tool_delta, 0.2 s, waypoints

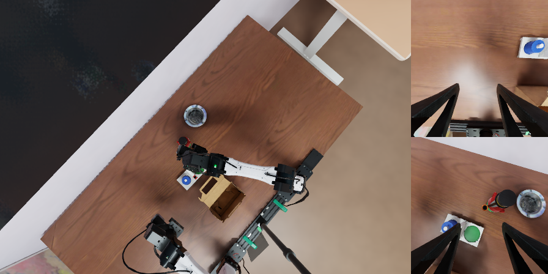R -86 1180 72, -50 84 21, 38 0 93, 70. L -170 1162 -236, -19 97 16, 67 1 74, 61. Camera 1345, -1 99 13, 100 1 0

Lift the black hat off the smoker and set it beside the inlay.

R511529484501509498499 L500500500500500500499
